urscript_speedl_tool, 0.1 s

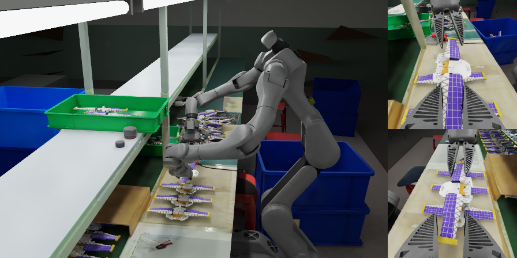R -12 868 1882, 0 74 -68, -100 5 5, 66. L -44 877 1710, 13 68 72, 98 3 -21, 47. Camera 1013, 0 34 94, 100 0 0

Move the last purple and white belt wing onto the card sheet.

speedl(in_tool([0.000, 0.000, 0.000, 0.00, 0.00, 0.00]), a=5) # right
rq_move(101) # right
speedl(in_tool([-0.002, -0.005, -0.001, 0.00, 0.00, 0.00]), a=5) # left
rq_move(248) # left
